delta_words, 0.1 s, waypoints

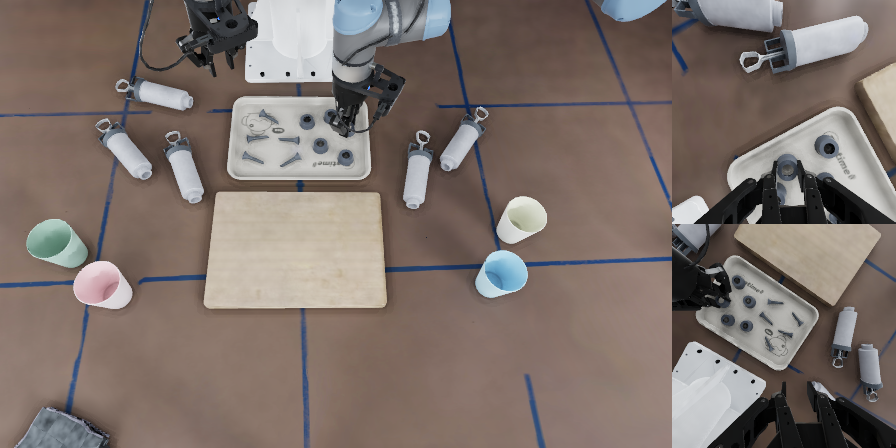R -201 650 630, -7 100 3, -83 -4 -56, 36. L 54 784 593, 1 100 0, -46 0 -89, 32. Camera 809, 3 91 41, 100 -4 0

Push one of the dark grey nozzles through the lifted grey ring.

R right 50 down 60 tipaway 4 ccw 24 tipleft 2 close 1 L up 50 tipaway 0 close 32
